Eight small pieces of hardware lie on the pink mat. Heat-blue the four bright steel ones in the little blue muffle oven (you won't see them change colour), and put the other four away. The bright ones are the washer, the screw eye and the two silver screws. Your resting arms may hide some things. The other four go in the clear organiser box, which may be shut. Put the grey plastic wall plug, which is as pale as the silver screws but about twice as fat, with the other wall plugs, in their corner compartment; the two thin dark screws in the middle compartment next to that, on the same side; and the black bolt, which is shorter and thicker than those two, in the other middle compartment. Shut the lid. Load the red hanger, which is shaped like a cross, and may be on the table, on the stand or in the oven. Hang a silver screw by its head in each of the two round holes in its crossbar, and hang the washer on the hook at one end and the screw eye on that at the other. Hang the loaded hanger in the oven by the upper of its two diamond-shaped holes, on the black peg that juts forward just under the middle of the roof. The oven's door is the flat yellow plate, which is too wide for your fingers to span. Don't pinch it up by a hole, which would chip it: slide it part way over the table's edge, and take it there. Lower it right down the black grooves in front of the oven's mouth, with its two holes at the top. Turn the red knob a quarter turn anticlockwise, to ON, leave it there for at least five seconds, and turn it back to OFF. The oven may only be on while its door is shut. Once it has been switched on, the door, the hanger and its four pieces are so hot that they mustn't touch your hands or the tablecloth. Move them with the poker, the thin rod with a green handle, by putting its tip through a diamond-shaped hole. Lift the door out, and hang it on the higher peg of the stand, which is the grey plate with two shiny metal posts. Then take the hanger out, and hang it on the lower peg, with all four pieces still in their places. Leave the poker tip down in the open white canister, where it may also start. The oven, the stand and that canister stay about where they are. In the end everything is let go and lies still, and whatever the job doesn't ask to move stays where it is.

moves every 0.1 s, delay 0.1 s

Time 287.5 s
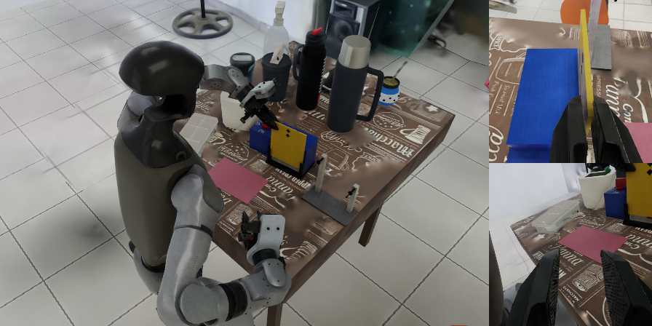C545 R501680394480505598595526518027e475656329 L522683465569551449441500420004e446653479

L500507500
L500507500
L499507500
L499507500
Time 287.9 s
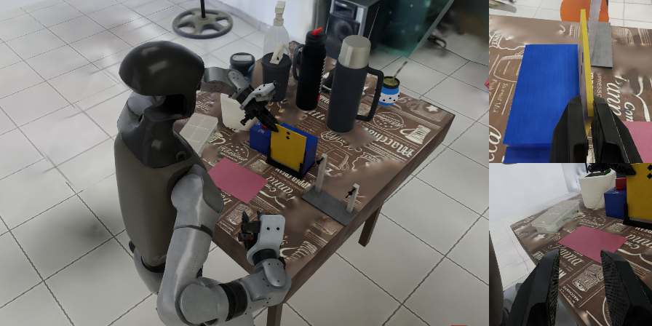C545 R501680394480505598595526518027e475656329 L522684465569551449441500420004e446654479

L499507500
L500507500
L499508500
L499507500
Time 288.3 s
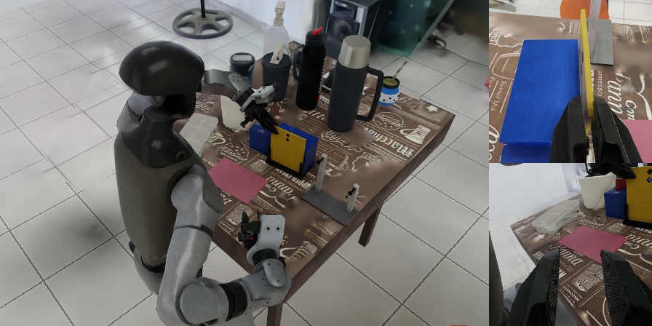C545 R501680394480505598595526518027e475656329 L522686465569551449441500420004e446655479

L499505500
L500502499
L500502499
L499502499
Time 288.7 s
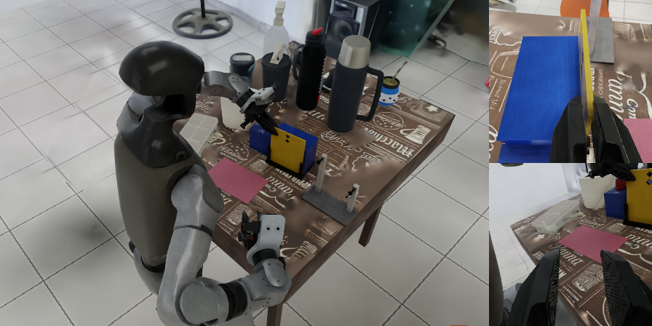C545 R501680394480505598595526518027e475656329 L522687466569551449441500420004e446656479

L499502499
L499502500
L499502500
L499502500
L499502499
L499502499
L499502499
L499502499
L499502499
L499502499
L499502499
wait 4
L499501500500500501518
L499501500500500501518
L500501500500500500513
hold
L501498501
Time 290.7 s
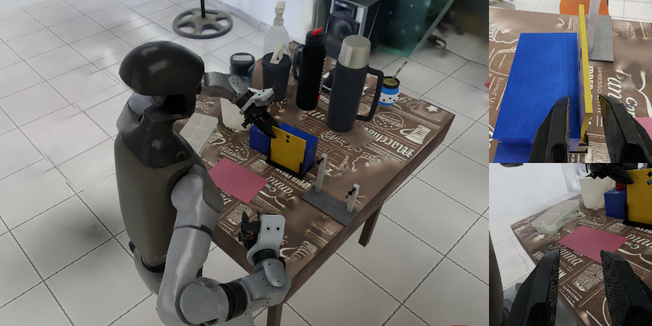C545 R501680394480505598595526518027e475656329 L522688465569551449441499420021e446656479

L501497501
L501497501
L494490506
L487484511
L483478514
